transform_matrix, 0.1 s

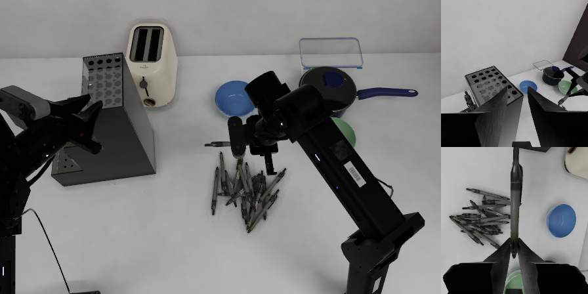R 357 -67 203, 22 25 -94, 96 10 25, 10. L 338 231 398, 83 -50 -26, -50 -87 8, 27. Camera 0 0 902, 44 1 -90, 0 -100 -1
right matrix: -0.161 0.962 0.222 0.357 0.963 0.104 0.249 -0.067 0.217 0.254 -0.943 0.203; gripper: 0.010
left matrix: 0.263 -0.495 0.828 0.338 -0.066 -0.865 -0.497 0.231 0.963 0.076 -0.260 0.398; gripper: 0.027

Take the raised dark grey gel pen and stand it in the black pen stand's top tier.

right matrix: -0.018 0.965 0.260 0.343 0.939 -0.073 0.335 -0.059 0.342 0.251 -0.906 0.223; gripper: 0.000
left matrix: 0.323 -0.484 0.813 0.326 0.036 -0.852 -0.522 0.203 0.946 0.198 -0.258 0.393; gripper: 0.026
